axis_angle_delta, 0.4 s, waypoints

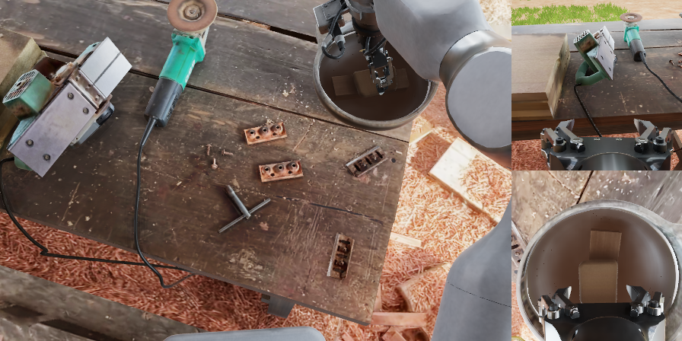R 645 -303 79, 4 -26 -97, 99 16 0, 82. L 300 442 145, 75 -31 -59, -40 -92 -1, 88. Camera 112 -33 861, 40 -2 -92, -6 -100 0

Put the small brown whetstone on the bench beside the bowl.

right position: 0.0 -0.5 -1.8; rotation: -0.79 0.41 -0.46 0.2
